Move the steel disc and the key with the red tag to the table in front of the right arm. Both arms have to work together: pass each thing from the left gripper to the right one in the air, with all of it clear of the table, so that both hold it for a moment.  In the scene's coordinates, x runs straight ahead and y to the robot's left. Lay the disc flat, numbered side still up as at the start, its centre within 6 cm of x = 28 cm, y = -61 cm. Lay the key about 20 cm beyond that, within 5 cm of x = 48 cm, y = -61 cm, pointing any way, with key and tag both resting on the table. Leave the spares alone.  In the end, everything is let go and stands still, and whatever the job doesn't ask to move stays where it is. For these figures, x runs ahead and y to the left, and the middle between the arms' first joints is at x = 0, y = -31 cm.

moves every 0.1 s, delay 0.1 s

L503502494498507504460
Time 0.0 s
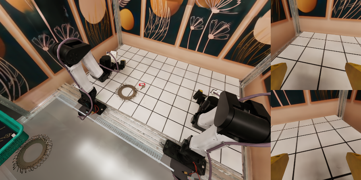C551 R615632345562523575576509435093 L470631433528519594596497472093

L507503488497514508460
L512505478494525515475
L517506470492534519494
L522512463490541524500
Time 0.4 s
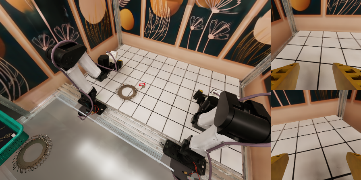C551 R615632345562523575576509435093 L470630430537523590592503462050

L526520459487545526500
L528523457485547528500
L527520455485548527500
L525518452485548526500
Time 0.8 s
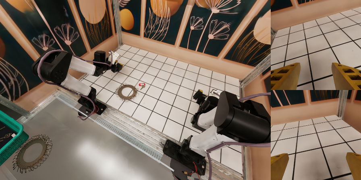C551 R615632345562523575576509435093 L475632422559542569569518430048

L522517449485548526500
L519517447485548525500
L516519445484547525500
L515522442484547525500
